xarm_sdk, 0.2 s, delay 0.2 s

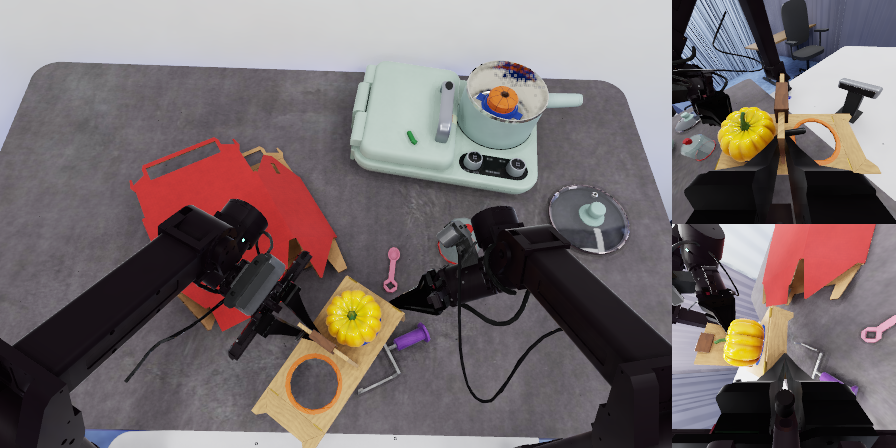R 251 -120 133, -9 86 -51, 48 -41 -78, 0. L 191 7 176, -46 -78 -42, -78 59 -23, 5. Camera 0 2 850, 48 -4 -88, -2 -100 3
right.set_servo_cartesian([250.7, -120.5, 132.7, -123.1, -21.7, 19.9])
right.set_gripper_position(0)
left.set_servo_cartesian([190.8, 7.1, 176.5, -151.9, -61.3, -152.1])
left.set_gripper_position(49)

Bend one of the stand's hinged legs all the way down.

right.set_servo_cartesian([250.9, -129.4, 137.8, -121.3, -20.0, 20.1])
left.set_servo_cartesian([196.2, 3.8, 180.2, -147.1, -60.6, -156.3])
left.set_gripper_position(0)
